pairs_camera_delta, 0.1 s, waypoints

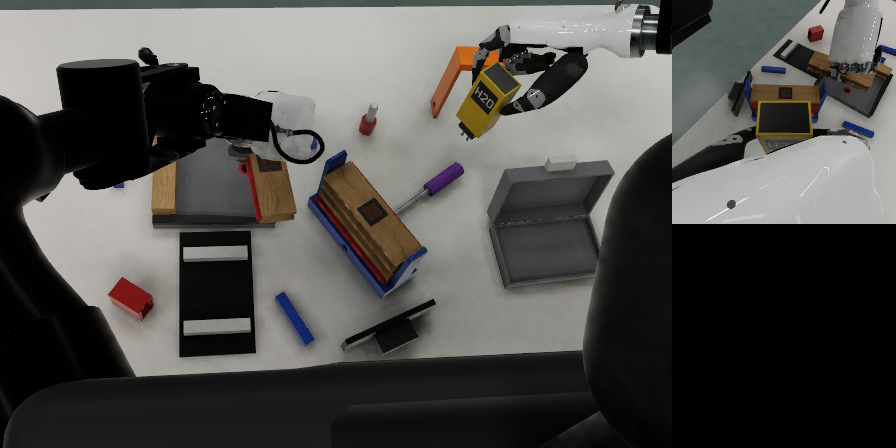R 179 -147 790, -67 66 32, -63 -75 22, 39, tips -36 115 223, -30 170 204, -40 120 159, -60 125 150, -80 130 142. L -96 -89 887, -32 30 90, 93 -9 36, 44, tips 36 113 225, 30 174 207, 41 123 159, 61 128 151, 82 134 144. Camera 879, 14 -40 -91

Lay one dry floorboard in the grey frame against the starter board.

R: position x=+0 y=+0 z=-1 rotation rx=-0.1 ry=+0.0 rz=+0.4 grip=-39 thumb thumb_x=+0 thumb_y=+0 thumb_z=+0 index index_x=+0 index_y=+0 index_z=+0 little little_x=+0 little_y=+0 little_z=+0 | L: position x=-7 y=+1 z=+12 rotation rx=+0.0 ry=+0.5 rz=+1.1 grip=-44 thumb thumb_x=+0 thumb_y=+0 thumb_z=+0
